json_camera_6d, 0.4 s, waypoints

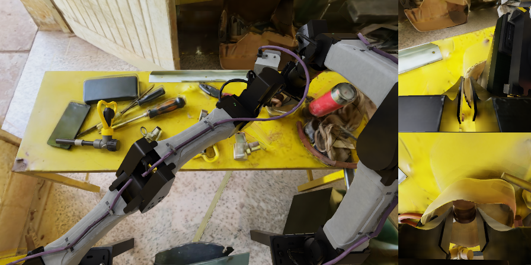R 261 -112 683, -4 17 98, 83 55 -6, 39. L 211 -141 669, 46 -58 67, 89 29 -36, 11. Camera 613, 3 -38 -92
{"right": {"position": [0.261, -0.112, 0.683], "rotation": [0.550, -0.818, 0.167, 0.834, 0.547, -0.064], "gripper": 0.039}, "left": {"position": [0.211, -0.141, 0.669], "rotation": [-0.016, -0.761, -0.648, 0.886, 0.289, -0.362], "gripper": 0.011}}

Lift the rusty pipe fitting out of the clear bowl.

{"right": {"position": [0.280, -0.118, 0.602], "rotation": [0.507, -0.845, 0.172, 0.862, 0.497, -0.102], "gripper": 0.000}, "left": {"position": [0.211, -0.141, 0.668], "rotation": [-0.015, -0.762, -0.647, 0.887, 0.289, -0.361], "gripper": 0.000}}
